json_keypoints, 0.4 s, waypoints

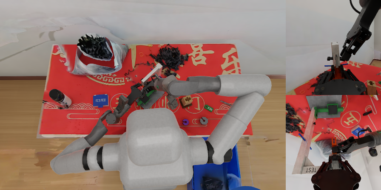R 345 0 328, 38 35 -86, -68 73 -1, 17. L 363 16 291, 64 -72 27, -74 -67 0, 15. Camera 0 44 1200, 32 -1 -95, -5 -100 0
{"right": {"points": [299.5, -41.4, 430.8, 358.0, -13.4, 328.1, 332.8, 13.6, 327.8]}, "left": {"points": [285.8, 102.0, 258.8, 350.0, 4.4, 291.4, 376.3, 28.1, 291.4]}}

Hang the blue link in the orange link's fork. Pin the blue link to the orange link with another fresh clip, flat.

{"right": {"points": [298.8, -40.8, 431.4, 369.3, -25.5, 329.0, 320.1, 27.1, 328.3]}, "left": {"points": [285.8, 102.2, 258.9, 329.0, -14.3, 291.6, 397.1, 46.9, 291.6]}}
